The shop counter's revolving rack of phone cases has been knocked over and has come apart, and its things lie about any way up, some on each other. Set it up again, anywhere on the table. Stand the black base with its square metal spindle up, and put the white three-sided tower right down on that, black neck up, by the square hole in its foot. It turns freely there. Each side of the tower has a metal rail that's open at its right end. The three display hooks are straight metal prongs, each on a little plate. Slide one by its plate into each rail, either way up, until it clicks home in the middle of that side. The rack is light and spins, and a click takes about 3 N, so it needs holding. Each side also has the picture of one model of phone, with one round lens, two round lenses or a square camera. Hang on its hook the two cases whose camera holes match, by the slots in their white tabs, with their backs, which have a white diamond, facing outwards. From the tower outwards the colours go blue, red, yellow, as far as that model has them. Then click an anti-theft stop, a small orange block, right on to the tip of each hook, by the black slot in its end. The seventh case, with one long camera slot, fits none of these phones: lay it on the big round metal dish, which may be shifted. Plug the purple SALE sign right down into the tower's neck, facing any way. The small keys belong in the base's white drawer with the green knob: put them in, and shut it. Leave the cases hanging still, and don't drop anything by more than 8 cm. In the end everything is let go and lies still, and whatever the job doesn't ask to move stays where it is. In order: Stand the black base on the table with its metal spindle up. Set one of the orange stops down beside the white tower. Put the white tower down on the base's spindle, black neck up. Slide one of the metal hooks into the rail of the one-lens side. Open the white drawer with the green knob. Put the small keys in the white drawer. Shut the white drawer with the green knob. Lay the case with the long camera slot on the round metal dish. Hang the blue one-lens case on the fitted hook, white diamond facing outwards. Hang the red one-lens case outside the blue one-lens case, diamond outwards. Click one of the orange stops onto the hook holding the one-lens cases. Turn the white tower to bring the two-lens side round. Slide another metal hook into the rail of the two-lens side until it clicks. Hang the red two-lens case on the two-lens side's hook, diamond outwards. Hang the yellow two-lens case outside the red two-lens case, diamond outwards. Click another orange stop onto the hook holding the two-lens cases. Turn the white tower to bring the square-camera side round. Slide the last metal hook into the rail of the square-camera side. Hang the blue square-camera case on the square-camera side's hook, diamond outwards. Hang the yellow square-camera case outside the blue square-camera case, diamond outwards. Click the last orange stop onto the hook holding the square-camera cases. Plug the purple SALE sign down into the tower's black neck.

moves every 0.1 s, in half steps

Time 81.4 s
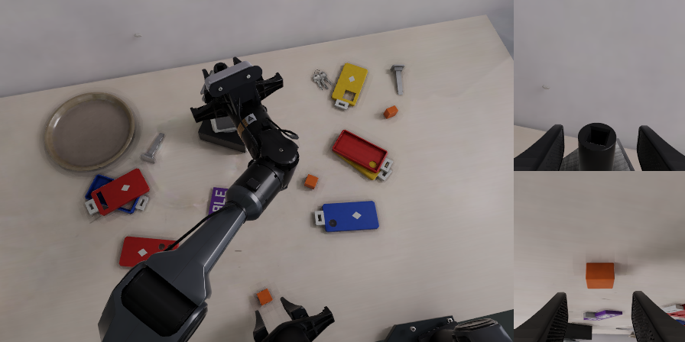C567 R506683254471575559411501455044 L485641357459515590591499541052

L496506497
L503506486
L510504473
L515500456
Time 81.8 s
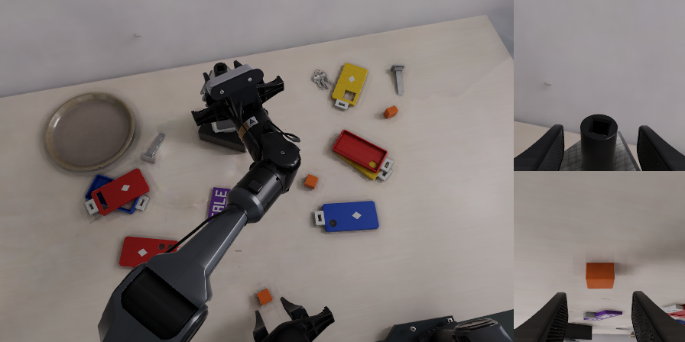C567 R506683254471575559411501455044 L485642354459516590591500542052

L522494445
L523486439502504500500
L521482437502508502500
L499482455499522506500
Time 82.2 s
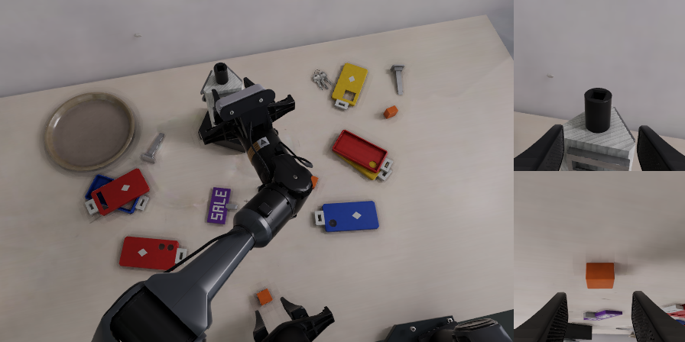C567 R506683254471575559411501455044 L490640344462517591592501538052

L477482475496532507500
L465498491491542506500
L459512500487544505500
L462532498481544504500
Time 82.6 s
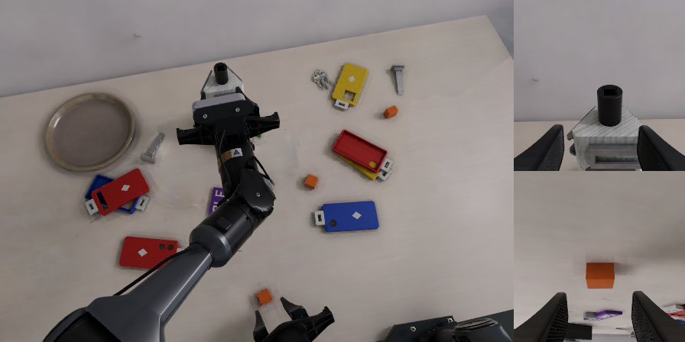C567 R506683254471575559411501455044 L485640341483522596598506516052

L467546493474544505500
L471556484471542502500
L472562478467540501500
L471568474463536501500
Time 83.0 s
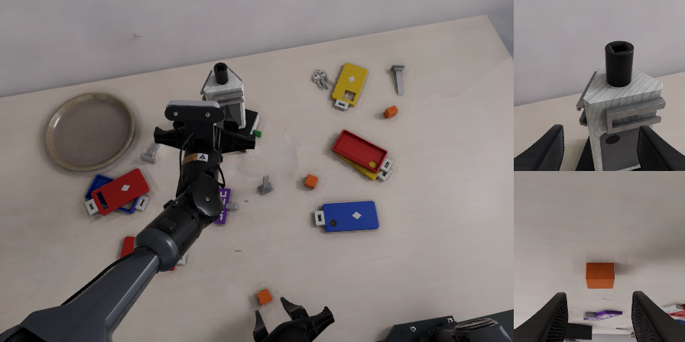C567 R506683254471575559411501455044 L480649339505538592599507492052

L470572469461534502500
L464576466457530501500
L460578465454528503500
L452576466454524503500
